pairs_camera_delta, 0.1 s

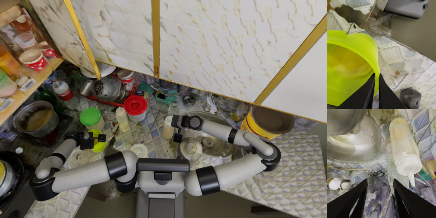R 102 84 1007, 8 14 99, -97 -21 11, 43. L -445 231 1060, -1 56 83, 15 82 -55, 6. Camera 1167, 2 -54 -84

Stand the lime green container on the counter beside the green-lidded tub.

R: position x=+0 y=+0 z=+0 grip=+1 | L: position x=-1 y=-4 z=+6 rotation rx=+1.1 ry=-0.1 rz=+0.3 grip=-6
